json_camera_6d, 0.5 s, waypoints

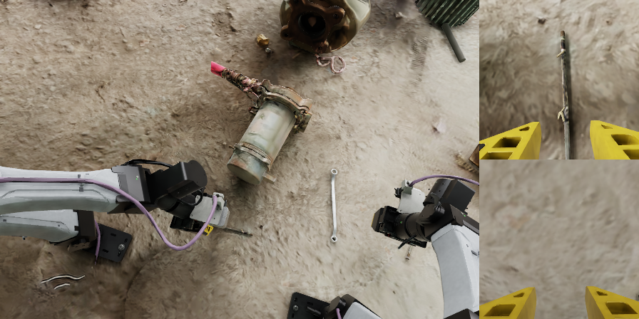R 376 169 708, 4 21 98, 94 32 -10, 34. L -71 146 681, 54 47 70, -24 88 -41, 34. Camera 747, 9 -39 -91
{"right": {"position": [0.376, 0.169, 0.708], "rotation": [0.334, -0.923, 0.190, 0.942, 0.320, -0.104], "gripper": 0.034}, "left": {"position": [-0.071, 0.146, 0.681], "rotation": [0.805, -0.056, -0.591, -0.237, 0.882, -0.407], "gripper": 0.034}}

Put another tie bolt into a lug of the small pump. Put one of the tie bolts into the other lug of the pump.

{"right": {"position": [0.473, 0.167, 0.697], "rotation": [0.414, -0.873, -0.259, 0.879, 0.457, -0.135], "gripper": 0.035}, "left": {"position": [-0.071, 0.146, 0.681], "rotation": [0.805, -0.056, -0.591, -0.237, 0.883, -0.406], "gripper": 0.035}}
